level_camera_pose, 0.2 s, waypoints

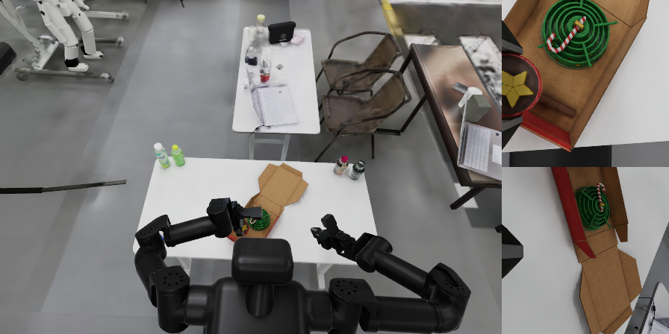R 299 1219 454, -43 71 56, 79 0 61, 0. L -22 1263 487, 27 96 -1, -4 0 -100, 62. Camera 1376, 1 84 55, 100 -1 0
R575805364457571556579500561000 L494816372527596499496500400062

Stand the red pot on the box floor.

L501816371526596498494500400050
